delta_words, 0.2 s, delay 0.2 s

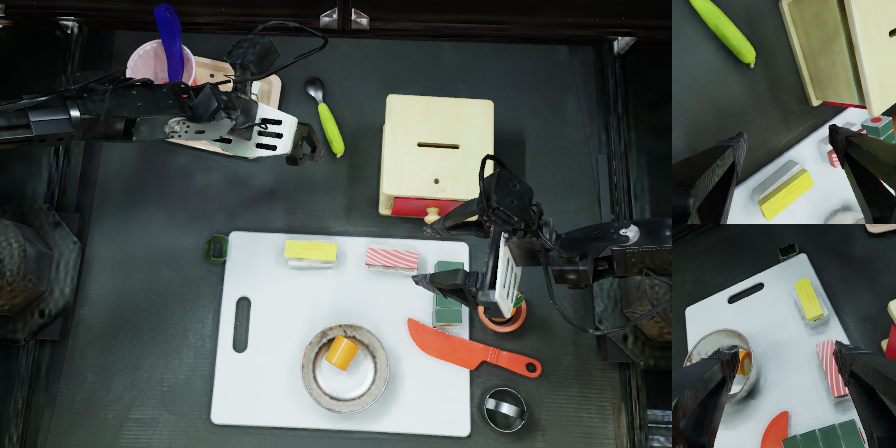R 108 732 152, -85 52 9, 29 32 90, 62. L -51 791 307, 59 80 13, 79 -53 -32, 56. Camera 924, 0 97 25, 100 0 0

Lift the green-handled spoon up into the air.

R right 0 L right 22 down 27 away 52 tipnear 18 ccw 15 tipleft 12 close 5
